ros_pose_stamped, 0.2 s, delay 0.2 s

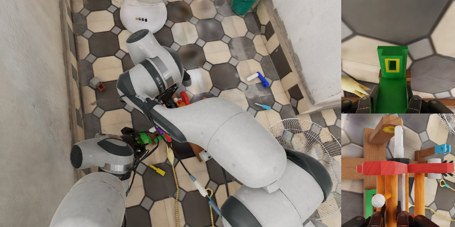R 544 -10 206, -38 -28 -88, -85 -27 46, 18. L 477 125 78, 18 -55 -82, 95 31 0, 45. Camera 308 115 1003, 27 -14 -95, -21 -97 8
right_pose: {position: {x: 0.5437, y: -0.0103, z: 0.2057}, orientation: {x: 0.794, y: -0.556, z: -0.079, w: 0.232}}
right_gripper: {position: 0.0178}
left_pose: {position: {x: 0.4766, y: 0.1253, z: 0.0778}, orientation: {x: 0.560, y: 0.771, z: -0.178, w: 0.243}}
left_gripper: {position: 0.0452}

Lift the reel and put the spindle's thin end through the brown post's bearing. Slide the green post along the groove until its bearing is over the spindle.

right_pose: {position: {x: 0.5444, y: -0.0101, z: 0.1727}, orientation: {x: 0.794, y: -0.555, z: -0.081, w: 0.233}}
right_gripper: {position: 0.0004}
left_pose: {position: {x: 0.4767, y: 0.1254, z: 0.0779}, orientation: {x: 0.560, y: 0.771, z: -0.178, w: 0.243}}
left_gripper: {position: 0.0056}
